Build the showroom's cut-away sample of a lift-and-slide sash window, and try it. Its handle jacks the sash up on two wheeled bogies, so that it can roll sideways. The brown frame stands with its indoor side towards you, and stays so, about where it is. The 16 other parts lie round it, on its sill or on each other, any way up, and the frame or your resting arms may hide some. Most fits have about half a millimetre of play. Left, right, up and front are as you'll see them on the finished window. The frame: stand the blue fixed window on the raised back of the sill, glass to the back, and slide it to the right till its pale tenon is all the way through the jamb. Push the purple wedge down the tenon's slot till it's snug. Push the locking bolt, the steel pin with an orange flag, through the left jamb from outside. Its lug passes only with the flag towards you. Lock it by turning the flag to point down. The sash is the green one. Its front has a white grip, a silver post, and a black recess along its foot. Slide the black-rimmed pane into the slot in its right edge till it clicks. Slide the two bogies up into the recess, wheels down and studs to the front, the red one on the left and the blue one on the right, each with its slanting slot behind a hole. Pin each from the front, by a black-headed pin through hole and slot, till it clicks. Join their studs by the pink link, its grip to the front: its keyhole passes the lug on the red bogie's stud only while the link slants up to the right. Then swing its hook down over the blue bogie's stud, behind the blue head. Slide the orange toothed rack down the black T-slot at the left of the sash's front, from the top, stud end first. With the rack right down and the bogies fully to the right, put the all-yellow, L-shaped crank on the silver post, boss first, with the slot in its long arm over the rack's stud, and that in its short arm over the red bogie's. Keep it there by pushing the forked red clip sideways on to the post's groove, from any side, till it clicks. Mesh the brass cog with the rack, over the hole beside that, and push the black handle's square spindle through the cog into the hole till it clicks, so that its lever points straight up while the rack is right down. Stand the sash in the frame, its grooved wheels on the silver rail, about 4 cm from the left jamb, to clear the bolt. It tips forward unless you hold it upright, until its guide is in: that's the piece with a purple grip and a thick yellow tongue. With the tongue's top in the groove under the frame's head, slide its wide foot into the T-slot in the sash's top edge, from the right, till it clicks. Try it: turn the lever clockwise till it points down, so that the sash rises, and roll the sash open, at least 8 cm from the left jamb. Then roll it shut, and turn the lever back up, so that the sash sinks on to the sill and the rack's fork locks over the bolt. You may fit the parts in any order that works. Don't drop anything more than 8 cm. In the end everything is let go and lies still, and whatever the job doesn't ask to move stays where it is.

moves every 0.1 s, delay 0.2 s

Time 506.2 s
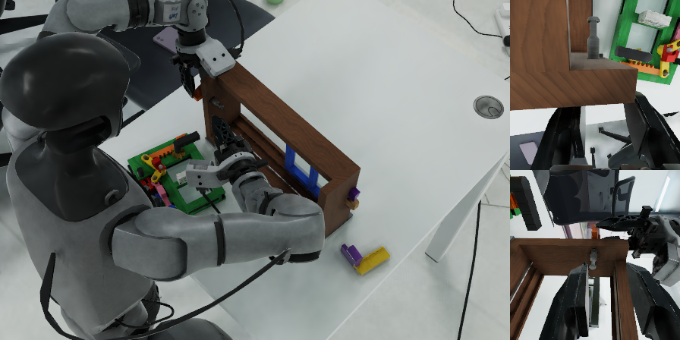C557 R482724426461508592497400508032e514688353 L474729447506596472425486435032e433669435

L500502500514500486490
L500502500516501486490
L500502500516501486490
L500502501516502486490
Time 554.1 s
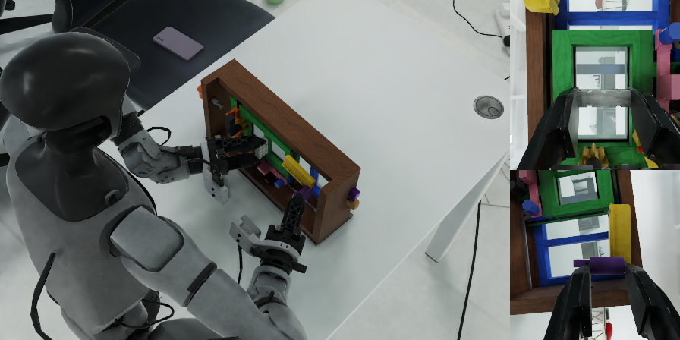C557 R519727387533503595513401498028e505691314 L505734419598499518501600501042e431707430

R500508500497501503490
R500508500498501503490
R500508501498501503490
R500508501498501503490
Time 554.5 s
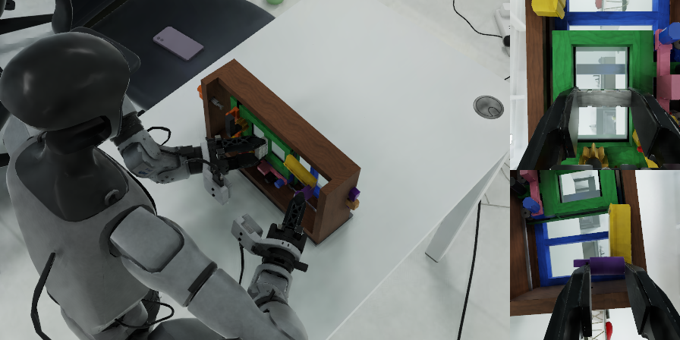C557 R519728388533503594513401499028e505692315 L505734419598499518501600501042e431707430

R500507499497501503490
R500507498497501503490
R500506497498501503490
R500506497498501503490
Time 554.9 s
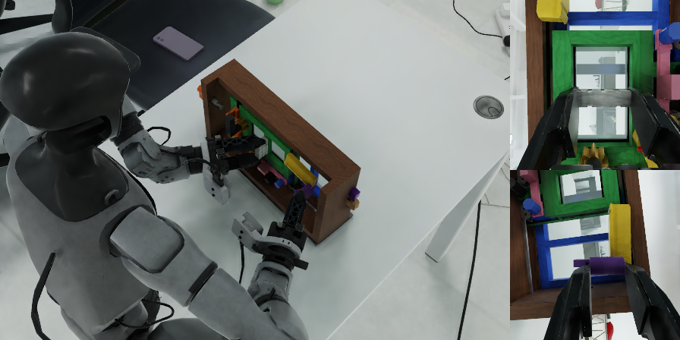C557 R519728389533504594514401499028e505692315 L505734419598499518501600501042e431707430

R500506497498501503490
R500505497
R499505498
R499504498
